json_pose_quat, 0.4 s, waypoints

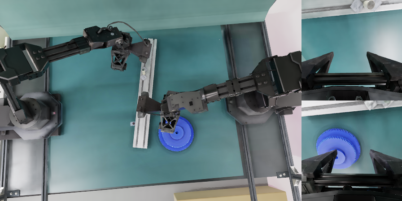R -50 -98 96, -3 1 -100, 97 -23 -3, 73. L 212 70 85, 1 0 -100, -97 24 -1, 74. Camera -172 -28 989, 21 -1 -98, -7 -100 -1
{"right": {"position": [-0.050, -0.098, 0.096], "rotation": [0.012, -0.785, -0.620, 0.008], "gripper": 0.073}, "left": {"position": [0.212, 0.070, 0.085], "rotation": [0.004, -0.618, 0.786, -0.004], "gripper": 0.074}}

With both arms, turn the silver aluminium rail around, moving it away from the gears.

{"right": {"position": [-0.084, -0.056, 0.095], "rotation": [0.014, -0.879, -0.476, 0.008], "gripper": 0.074}, "left": {"position": [0.246, 0.029, 0.085], "rotation": [0.004, -0.475, 0.880, -0.004]}}
